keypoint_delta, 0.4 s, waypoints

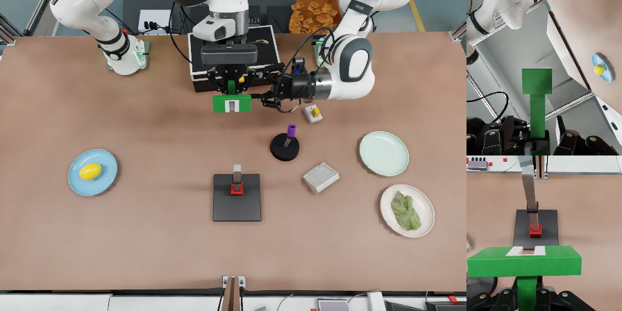R -12 571 369, 0 87 -49, -100 0 -1, 21. L 49 595 427, -100 -1 -3, 1 87 -50, 55. Camera 943, -1 94 33, 100 1 0

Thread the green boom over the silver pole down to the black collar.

R500500500479500500521500500 L460505506501492488502491487
